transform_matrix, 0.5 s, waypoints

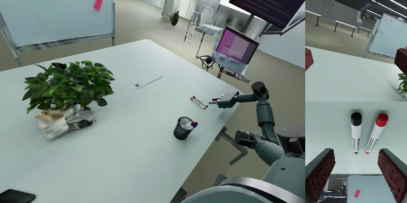R 513 -860 67, 70 13 -71, -18 98 0, 42. L 593 425 356, 100 1 2, 0 -95 32, 86. Base. Head -37 49. Camera 247 -32 662, 51 -52 -69, -58 -80 18
right matrix: -0.693 -0.180 0.698 0.513 -0.129 0.984 0.125 -0.860 -0.709 -0.003 -0.705 0.067; gripper: 0.042
left matrix: -0.027 0.003 1.000 0.593 0.317 -0.948 0.011 0.425 0.948 0.317 0.025 0.356; gripper: 0.086
base: 0.000 0.000 0.000
head: -0.650 0.851

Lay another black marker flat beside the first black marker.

right matrix: -0.693 -0.196 0.693 0.510 -0.155 0.980 0.122 -0.860 -0.704 -0.023 -0.710 0.075
left matrix: -0.029 0.003 1.000 0.593 0.317 -0.948 0.012 0.425 0.948 0.317 0.026 0.356
